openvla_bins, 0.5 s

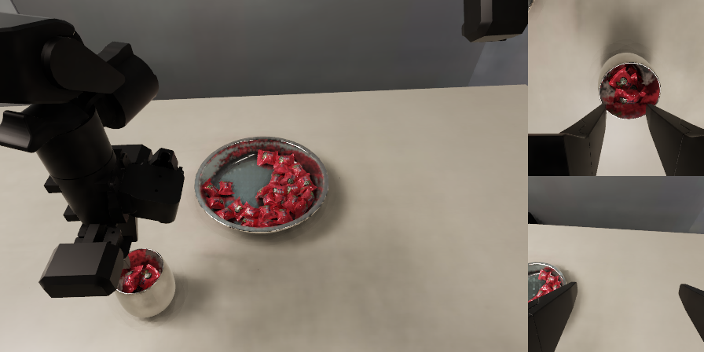R 266 -162 376, -7 -9 99, 99 -8 6, 86. L -166 87 419, 2 72 70, 3 70 -72, 34. Camera 464, -3 -71 -70

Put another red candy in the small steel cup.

128 128 128 128 128 128 255 142 106 148 129 128 120 100
